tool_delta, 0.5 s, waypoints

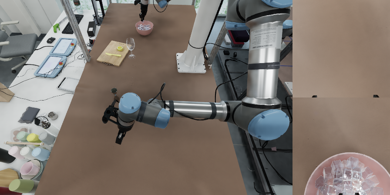R -39 855 1588, -14 99 7, 47 0 88, 22. L -120 753 286, -21 98 0, 29 6 95, 88. Camera 1015, 0 83 56, 100 0 0

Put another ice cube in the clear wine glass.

R475338417500487500478
